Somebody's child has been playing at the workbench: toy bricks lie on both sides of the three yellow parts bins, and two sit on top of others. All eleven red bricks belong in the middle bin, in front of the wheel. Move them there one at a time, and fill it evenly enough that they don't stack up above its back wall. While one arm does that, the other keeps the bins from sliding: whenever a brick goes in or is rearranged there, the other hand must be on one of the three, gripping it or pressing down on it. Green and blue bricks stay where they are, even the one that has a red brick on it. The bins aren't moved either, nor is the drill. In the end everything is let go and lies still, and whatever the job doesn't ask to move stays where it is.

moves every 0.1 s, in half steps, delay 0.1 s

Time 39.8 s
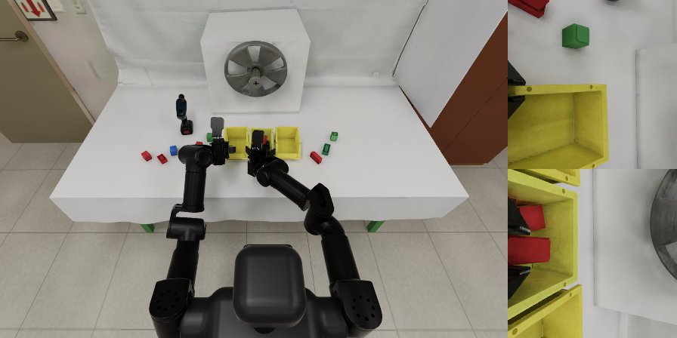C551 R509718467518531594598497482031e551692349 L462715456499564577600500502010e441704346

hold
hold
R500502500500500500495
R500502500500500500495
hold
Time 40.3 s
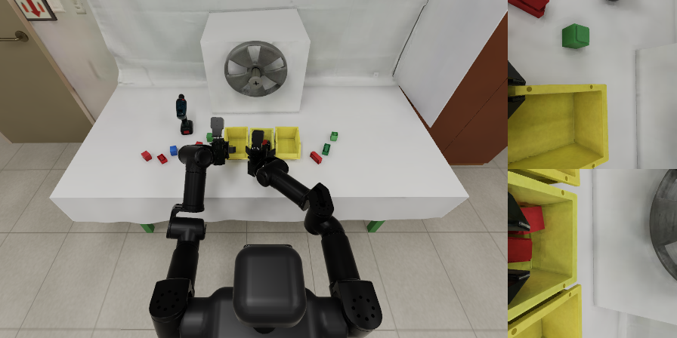C551 R509718467518530594598497482038e551692349 L462715456499564577600500502010e441704346

hold
hold
hold
R501500496494496501489
R503498492489494502489
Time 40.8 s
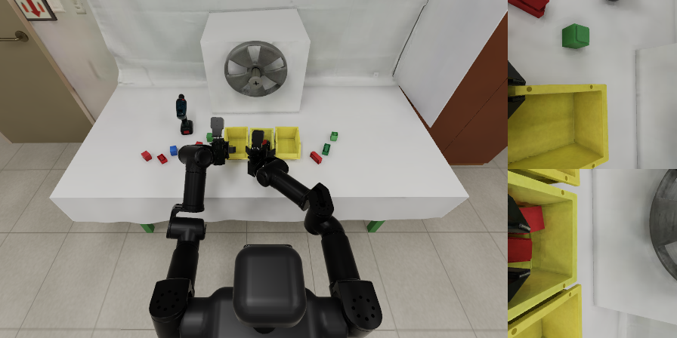C551 R509718467518530594598497482035e551692349 L462715456499564577600500502010e441704346

R508494491479488505476
R508498488471484507481
R515498489468484507481
R514500490469482506491
R515506496478488504500
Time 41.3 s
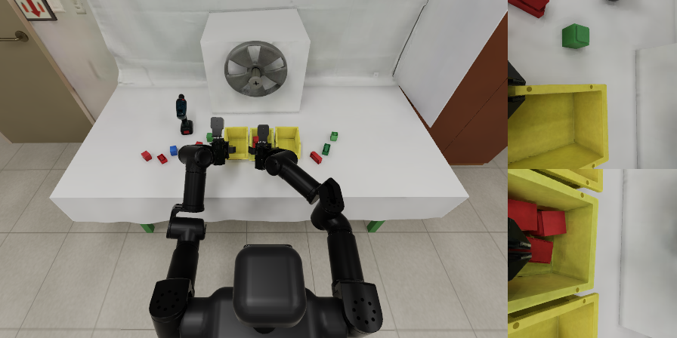C551 R510720464503553584600499497001e557686350 L462715456499564577600500502010e441704346

R511516498484494501500
R499522497492496502500
R499516502
R502510504
R503502507504500498500
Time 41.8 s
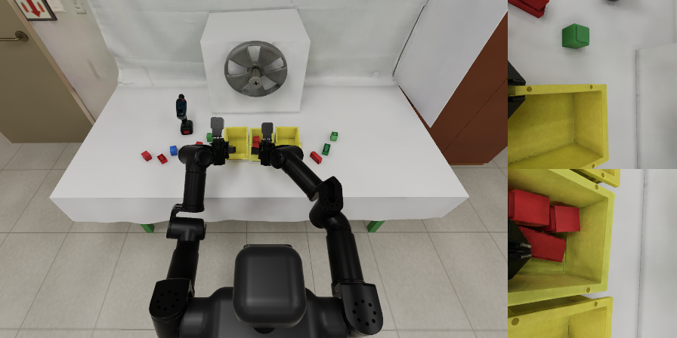C551 R512724463498561579600501502000e555683350 L462715456499564577600500502010e441704346

R500498510507500497500
R498500511507498500500
R499500509
R501500506503500499500
R502498504
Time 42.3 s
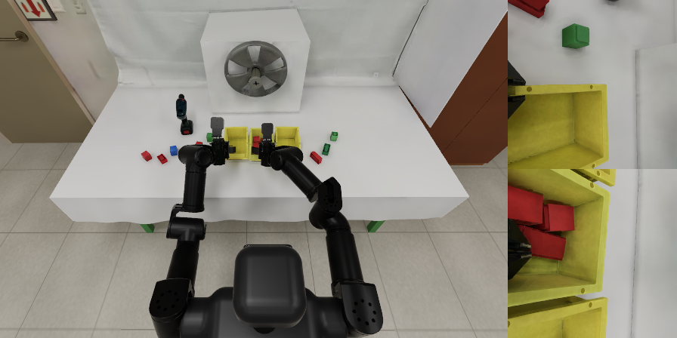C551 R512724466498558582600501502000e555684350 L462715456499564577600500502010e441704346

hold
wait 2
R501484496
R501468491
R500438486
R499420480
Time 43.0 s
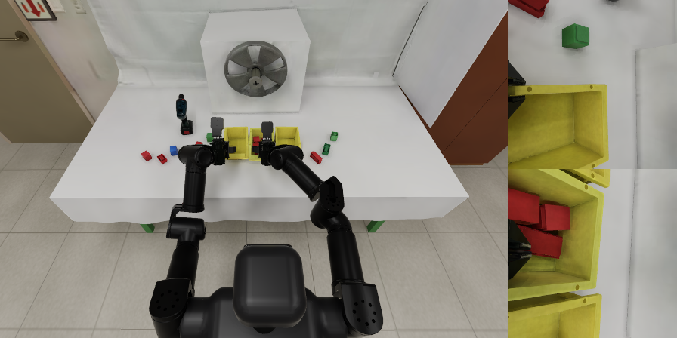C551 R512720464499558582600500502000e557682350 L462715456499564577600500502010e441704346

R498408479
R498408479
R503406475504498501514
R509404472509496501506
R527406468515492503506
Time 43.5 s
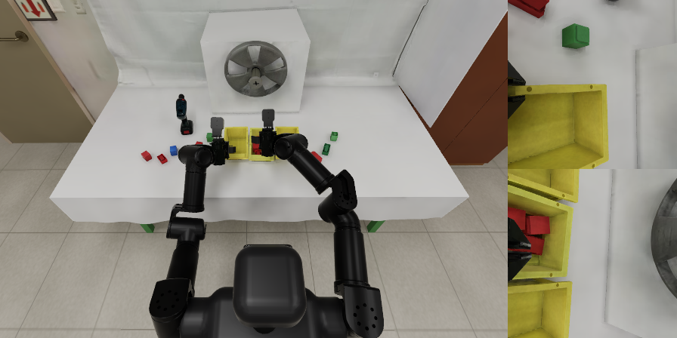C551 R513698458498556583600499503004e565674349 L462715456499564577600500502010e441704346

R539408464521488502500
R572434462531482504510
R592456461542476507509
R614504464527476504516e649566438
R613528466512474501512e620552432
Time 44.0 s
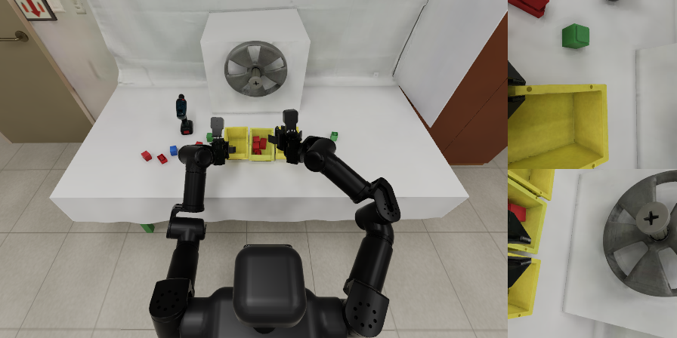C551 R528682449482534592598500519015e594678341 L462715456499564577600500502010e441704346

R612540470498474499515
R617550474491478496510
R612558475481482492511
R610570474475484487507
R608568477478484490507
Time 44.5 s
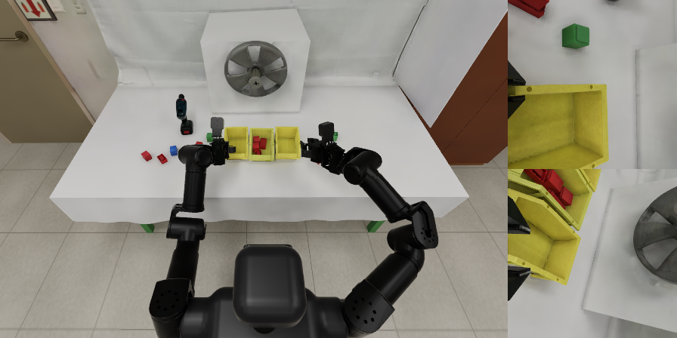C551 R556696442462542583591500541035e616683326 L462715456499564577600500502010e441704346

R611574479484486491500e530514463
R597572482488490492500e524522468
R582564483492494494500
R554540488495496497500
R537532492498498499500
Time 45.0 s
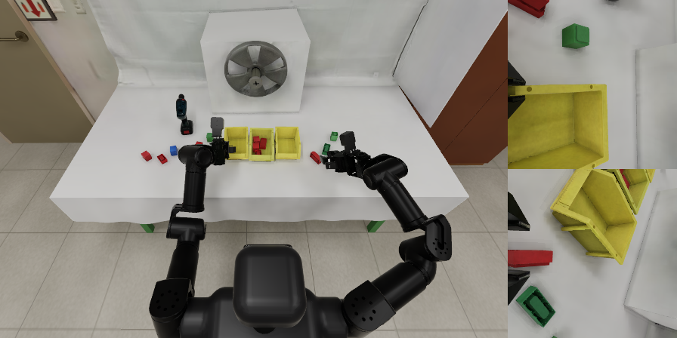C551 R579713437457554572586500552040e623685318 L462715456499564577600500502010e441704346

R514512497
R508506498
hold
hold
R493510510
R485520521
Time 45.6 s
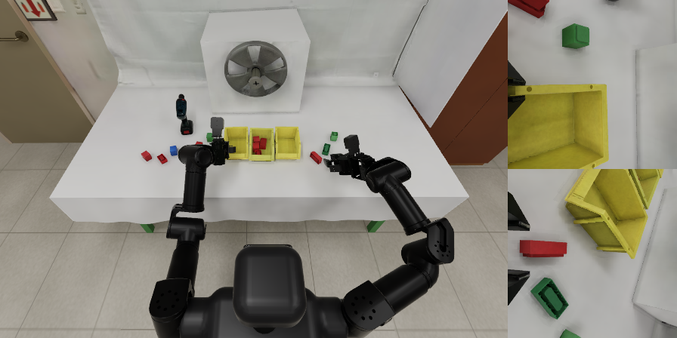C551 R582716436456554572585499552040e624686317 L462715456499564577600500502010e441704346

R475538534497498501500
R473546542
R476540535
R484530523
R494512513500500500461
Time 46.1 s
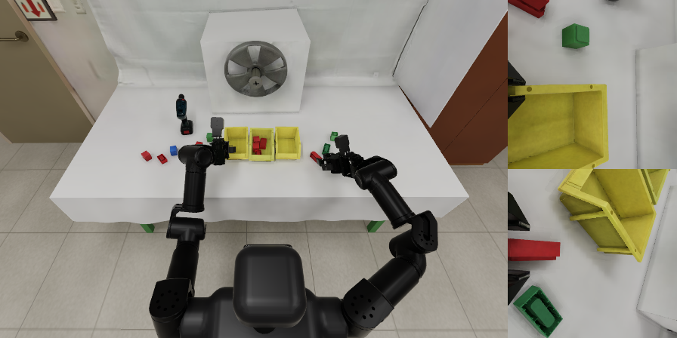C551 R576724445456554571585500553040e618689323 L462715456499564577600500502010e441704346

R498504503500500500461
R500500500500500500473
R501500498500500500478
R501500498500500500478
R500500500500500500478
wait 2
R500484500
R500468500
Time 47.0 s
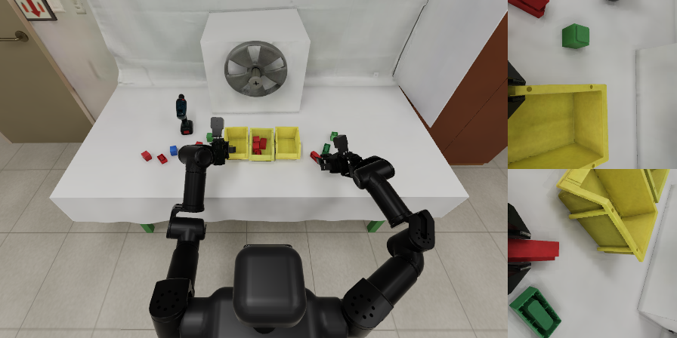C551 R576725446456555571585500553023e617689325 L462715456499564577600500502010e441704346

R493426503
R485396504502502501490
R452388513501508506490
R429400519498512506490
R394432524499514509490
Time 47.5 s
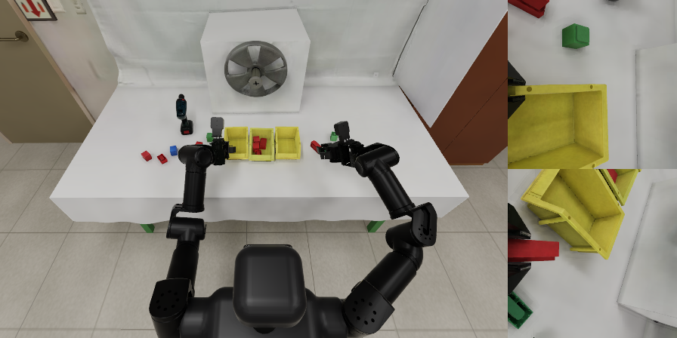C551 R571706447459555573587502549023e613683329 L462715456499564577600500502010e441704346

R383456529500520510490e424510557
R373490527496518509490e414528558
R368498526497516512490
R370504527497516512490
R371506528498516511490
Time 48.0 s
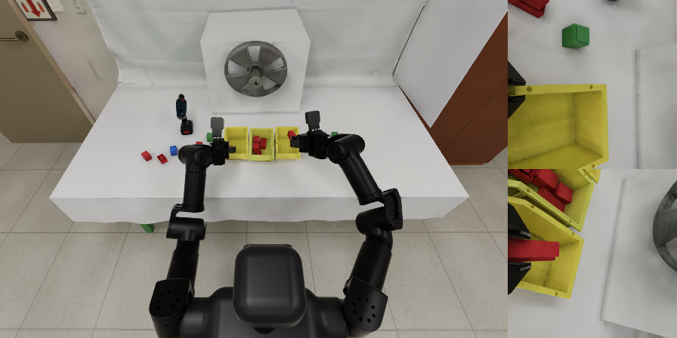C551 R541699454469553578594509532023e593684342 L462715456499564577600500502010e441704346

R373508527499514509490
R373510527499514509490
R388510522498512506490
R400508519499508504490
R437502515501506503490
